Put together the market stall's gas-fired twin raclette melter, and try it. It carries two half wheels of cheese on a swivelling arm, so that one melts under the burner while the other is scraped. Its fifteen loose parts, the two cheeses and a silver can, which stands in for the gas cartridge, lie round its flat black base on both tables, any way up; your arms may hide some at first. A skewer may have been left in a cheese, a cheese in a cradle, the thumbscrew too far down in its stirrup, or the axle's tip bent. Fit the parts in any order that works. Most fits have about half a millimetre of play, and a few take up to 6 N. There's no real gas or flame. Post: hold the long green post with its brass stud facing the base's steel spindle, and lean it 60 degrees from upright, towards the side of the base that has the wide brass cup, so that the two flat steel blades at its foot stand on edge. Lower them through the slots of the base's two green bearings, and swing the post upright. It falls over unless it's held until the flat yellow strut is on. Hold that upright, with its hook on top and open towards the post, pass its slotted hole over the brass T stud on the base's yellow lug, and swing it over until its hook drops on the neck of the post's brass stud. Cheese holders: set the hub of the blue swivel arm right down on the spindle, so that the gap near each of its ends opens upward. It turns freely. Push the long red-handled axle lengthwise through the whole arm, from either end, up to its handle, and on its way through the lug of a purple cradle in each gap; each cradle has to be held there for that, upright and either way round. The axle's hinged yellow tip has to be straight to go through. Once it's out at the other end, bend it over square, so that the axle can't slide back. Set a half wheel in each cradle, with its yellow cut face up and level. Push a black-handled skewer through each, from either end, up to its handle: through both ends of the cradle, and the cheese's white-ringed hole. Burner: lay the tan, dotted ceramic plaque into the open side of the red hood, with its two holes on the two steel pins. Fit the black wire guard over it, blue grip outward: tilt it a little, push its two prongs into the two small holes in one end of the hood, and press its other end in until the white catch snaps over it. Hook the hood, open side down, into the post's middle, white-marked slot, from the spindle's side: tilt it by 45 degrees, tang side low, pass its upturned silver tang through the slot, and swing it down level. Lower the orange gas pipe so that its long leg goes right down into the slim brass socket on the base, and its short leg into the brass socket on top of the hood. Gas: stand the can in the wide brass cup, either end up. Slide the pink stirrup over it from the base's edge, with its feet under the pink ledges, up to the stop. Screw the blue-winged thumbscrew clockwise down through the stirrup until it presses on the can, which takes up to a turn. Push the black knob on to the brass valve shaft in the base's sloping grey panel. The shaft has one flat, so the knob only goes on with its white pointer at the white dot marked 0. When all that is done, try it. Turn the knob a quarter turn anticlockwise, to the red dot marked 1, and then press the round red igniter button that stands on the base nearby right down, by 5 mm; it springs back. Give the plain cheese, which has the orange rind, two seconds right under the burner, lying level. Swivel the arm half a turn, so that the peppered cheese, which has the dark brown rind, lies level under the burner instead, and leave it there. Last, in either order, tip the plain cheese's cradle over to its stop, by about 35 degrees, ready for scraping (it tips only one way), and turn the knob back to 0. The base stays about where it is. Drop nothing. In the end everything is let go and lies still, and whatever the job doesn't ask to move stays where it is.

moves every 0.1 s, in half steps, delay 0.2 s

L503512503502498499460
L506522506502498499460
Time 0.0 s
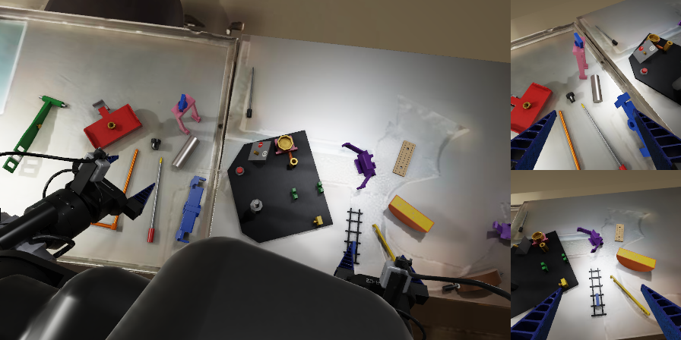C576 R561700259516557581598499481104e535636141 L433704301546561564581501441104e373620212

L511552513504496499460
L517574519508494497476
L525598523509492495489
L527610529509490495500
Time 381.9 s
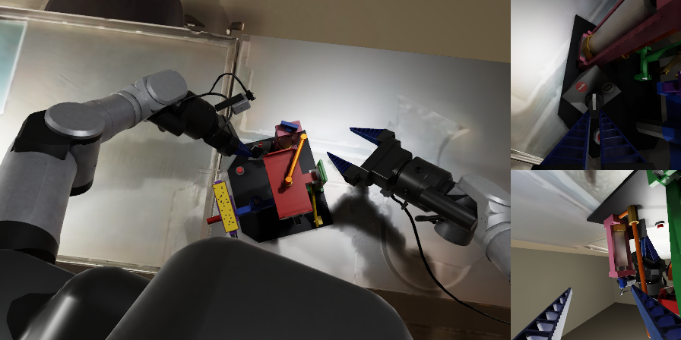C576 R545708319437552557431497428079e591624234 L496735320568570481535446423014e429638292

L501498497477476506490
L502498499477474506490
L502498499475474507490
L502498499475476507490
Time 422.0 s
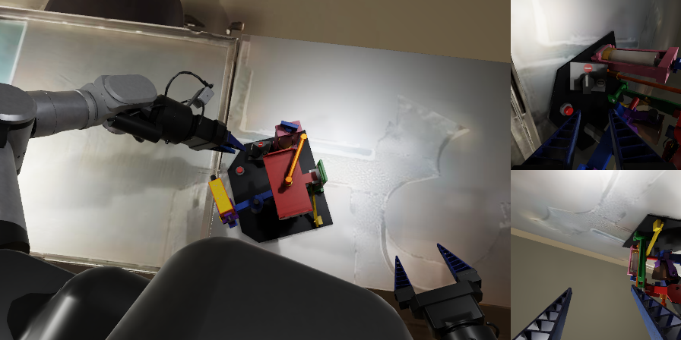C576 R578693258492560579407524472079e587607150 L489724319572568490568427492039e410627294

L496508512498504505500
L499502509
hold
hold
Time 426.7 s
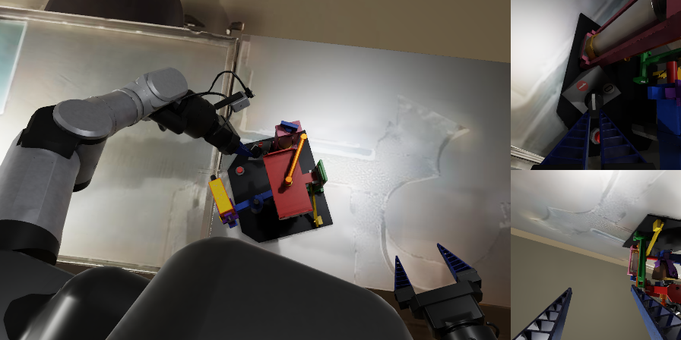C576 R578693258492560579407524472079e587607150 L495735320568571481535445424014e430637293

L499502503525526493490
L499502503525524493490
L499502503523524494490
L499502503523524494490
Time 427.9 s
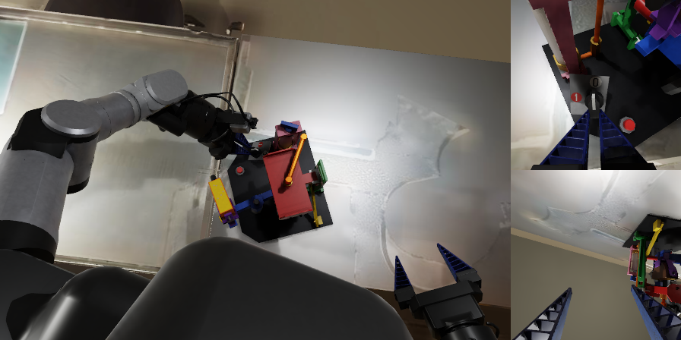C576 R578693258492560579407524472079e587607150 L495735321568571481480493402014e428638293

L501502502511512496490
L499502503506506498490
L498502501
hold
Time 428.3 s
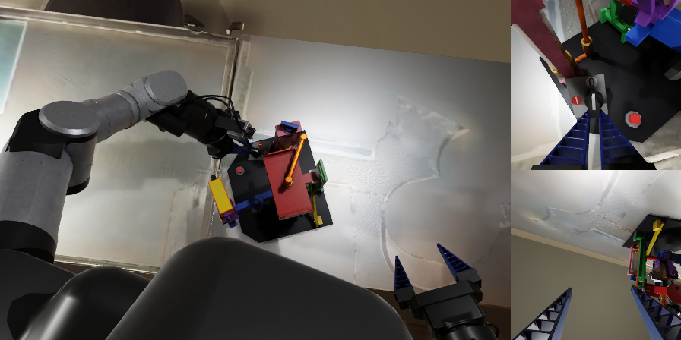C576 R578693258492560579407524472079e587607150 L495735322568571480465508406014e427638293

hold
L500502500500500500514
L500502500500500500509
L500500500500500500506
hold
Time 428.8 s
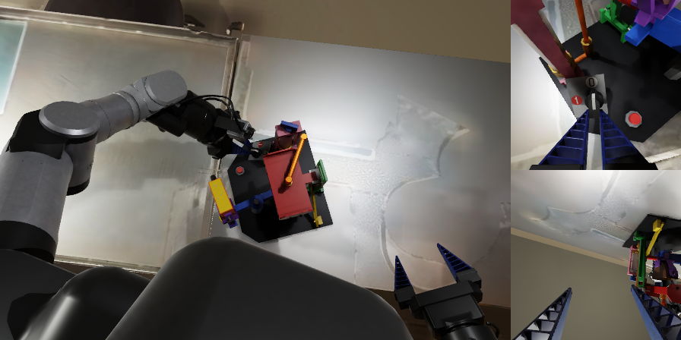C576 R578693258492560579407524472079e587607150 L495735322568571481465508407016e427638293

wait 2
L492490503
L483482506
L460464507503498501500
L447448506505494502500
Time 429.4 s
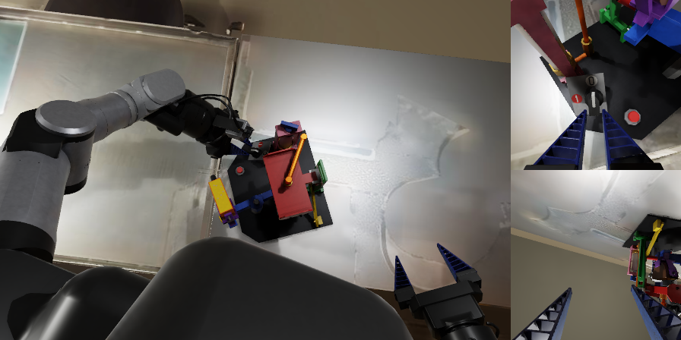C576 R578693258492560579407524472079e587607150 L494734322568571481465508406023e424636293

L444452498509492501500
L455460486509490501500
L454466484509488501500
L455464486509490501500
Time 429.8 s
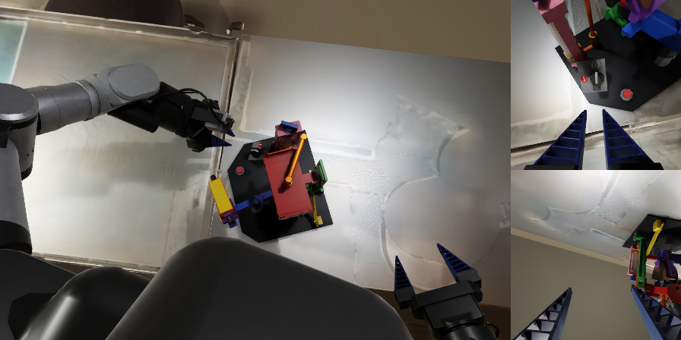C576 R578693258492560579407524472079e587607150 L483725325568573489472513405023e408626294

L427448485513482502500
L402430487520474504500
L397426483520472504500
L404424478520474502500
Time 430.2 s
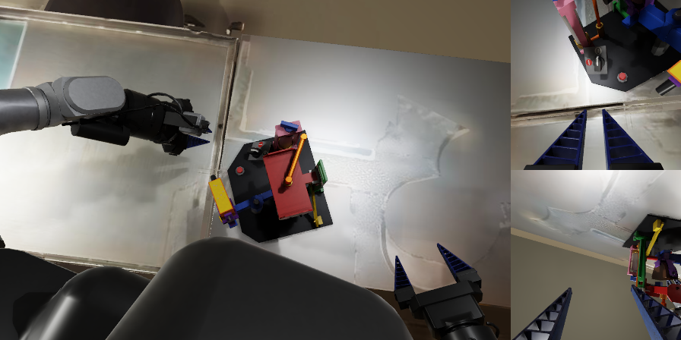C576 R578693258492560579407524472079e587607150 L468715324567574507484523404023e391612288

L429444484513482500500
L456466488508488499500
L462472494508488499500
L458472493507488502500
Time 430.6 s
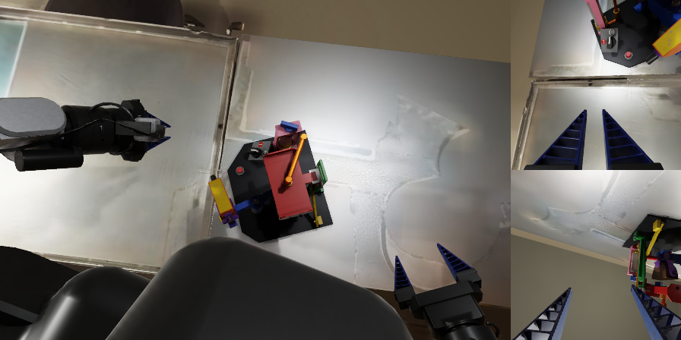C576 R578693258492560579407524472079e587607150 L450701322563573527499535406023e376597274

L465476495506490500500
L473480495506494500500
L475484496504494501500
L478484497504492499500
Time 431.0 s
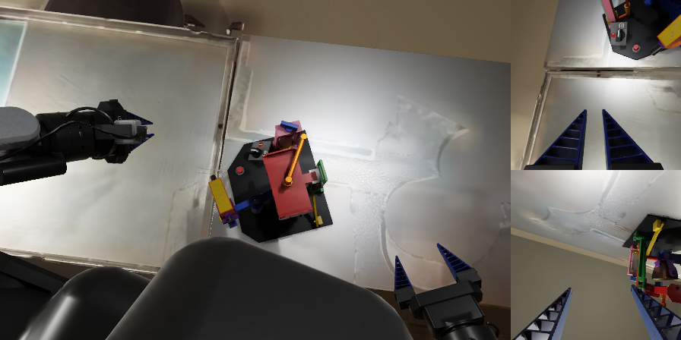C576 R578693258492560579407524472079e587607150 L442696322560571536506541409023e372594265

L480486496504492499500
L482488496504494501500
L491492499
hold
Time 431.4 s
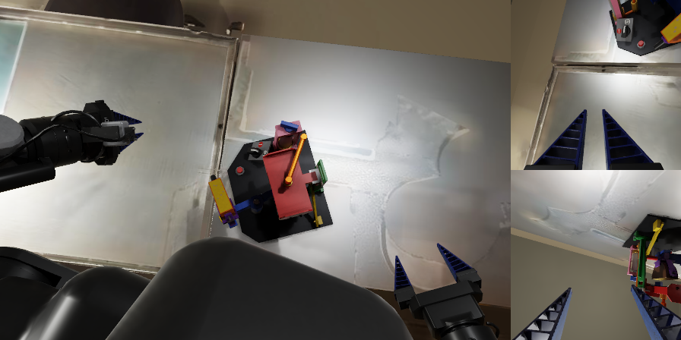C576 R578693258492560579407524472079e587607150 L437693321558570541510544411023e369592259

hold
hold
hold
hold
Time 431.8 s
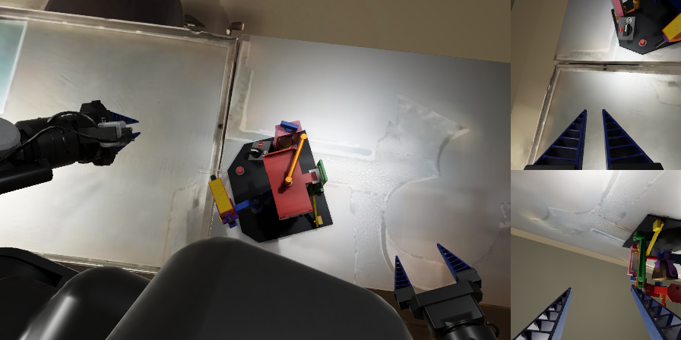C576 R578693258492560579407524472079e587607150 L436692321558570542511545411023e369592258

hold
hold
hold
hold
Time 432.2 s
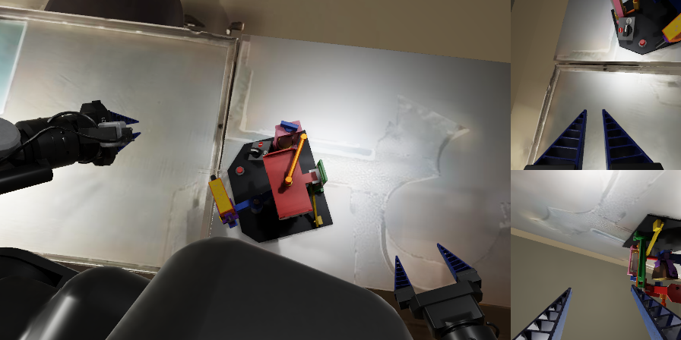C576 R578693258492560579407524472079e587607150 L437692321558570542511545411023e369592258

hold
hold
hold
hold
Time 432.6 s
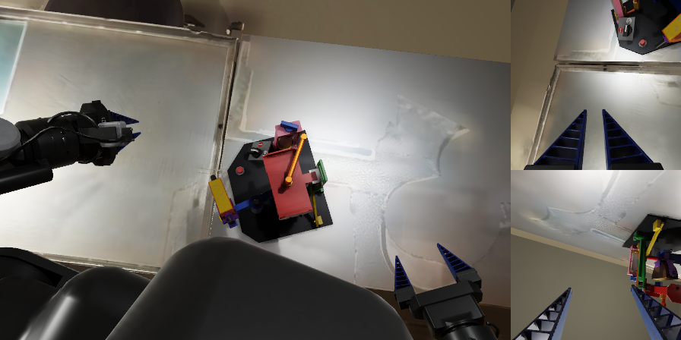C576 R578693258492560579407524472079e587607150 L437692321558570542511545411023e369592258

hold
hold
hold
hold
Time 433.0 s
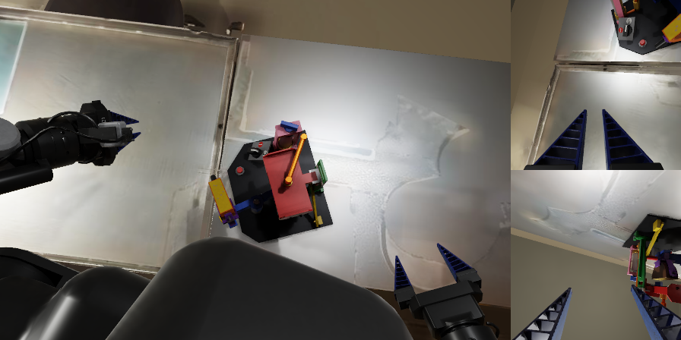C576 R578693258492560579407524472079e587607150 L437692321558570542511545411023e369592258

done
